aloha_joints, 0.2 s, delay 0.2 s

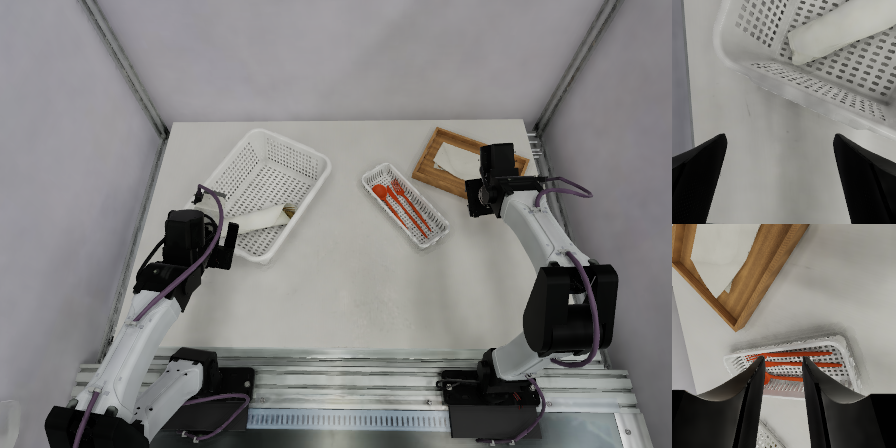R joints 2 92 70 -36 15 84, 405 -296 147, 52 -24 -82, -85 -15 -50, 29. L joints -8 53 40 -29 -15 11, 273 318 167, 75 14 -64, -7 -95 -30, 85. Camera -129 -3 983, 48 3 -87, 2 -100 -3
[-0.147, 0.925, 0.705, -0.505, -0.263, 0.196, 1.00, 0.042, 1.609, 1.217, -0.635, 0.268, 1.465, 0.34]

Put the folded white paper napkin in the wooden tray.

[-0.147, 0.925, 0.705, -0.505, -0.263, 0.196, 1.00, 0.172, 1.129, 0.823, -0.590, 0.368, 1.057, 0.35]
